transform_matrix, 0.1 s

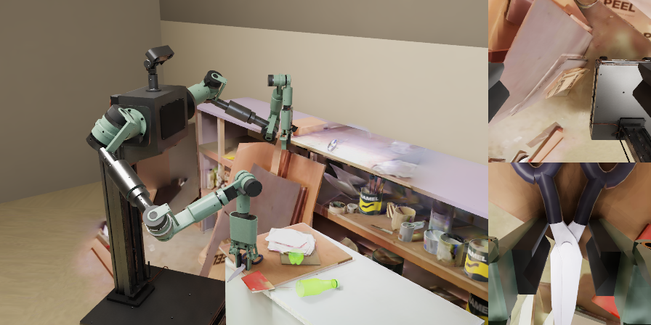R 467 -324 13, 0 0 -100, 99 -12 0, 26. L 411 446 213, 1 0 -100, 2 -100 0, 75. Camera 938 -1615 903, -32 88 -34, 94 34 0
right matrix: 0.121 0.993 0.003 0.467 0.993 -0.121 0.000 -0.324 0.000 0.003 -1.000 0.013; gripper: 0.026
left matrix: 1.000 0.025 0.005 0.411 0.025 -1.000 -0.001 0.446 0.005 0.001 -1.000 0.213; gripper: 0.075

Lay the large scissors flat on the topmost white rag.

right matrix: 0.119 0.993 0.004 0.467 0.993 -0.119 0.001 -0.324 0.001 0.004 -1.000 0.044; gripper: 0.000
left matrix: 1.000 0.025 0.007 0.411 0.025 -1.000 -0.002 0.446 0.007 0.002 -1.000 0.213
